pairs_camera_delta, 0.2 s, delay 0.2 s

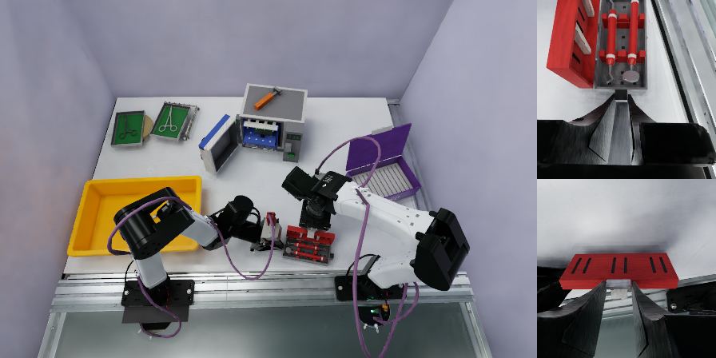R 127 137 908, 6 27 96, 98 18 -11, 28. L 35 204 959, 91 34 25, -19 86 -48, 14. Camera 956, 1 -49 -87

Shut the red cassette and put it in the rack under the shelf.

R: position x=-4 y=+30 z=-16 rotation rx=+14.1 ry=+3.5 rz=+2.3 grip=-3 | L: position x=+0 y=+0 z=+0 rotation rx=+0.0 ry=-0.1 rz=+0.0 grip=-14
